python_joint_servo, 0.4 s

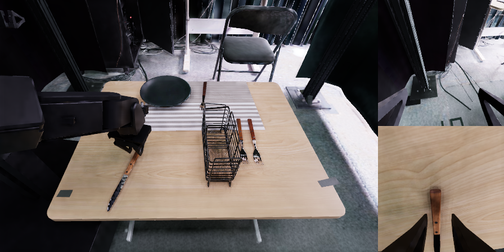R joints 67 22 -46 -100 -42 29 61, 18 -495 39, -6 0 -100, -13 -99 1, 32. L joints -2 -4 2 113 6 0 -42, 554 223 186, 94 -1 -35, -1 -100 2, 99. Torso joints 120. Base. Camera -303 -690 534, 67 7 -74, 12 -99 2
right.servo_j([1.163, 0.389, -0.796, -1.753, -0.727, 0.509, 1.067])
right.gripper.move(0.032)
left.servo_j([-0.037, -0.075, 0.027, 1.976, 0.103, 0.006, -0.726])
left.gripper.move(0.099)
torso.move(0.120)
base.move(0.000, 0.000, 0.000)

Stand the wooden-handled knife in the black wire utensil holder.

right.servo_j([1.139, 0.385, -0.774, -1.744, -0.697, 0.509, 1.050])
right.gripper.move(0.034)
base.move(0.000, 0.000, -0.001)
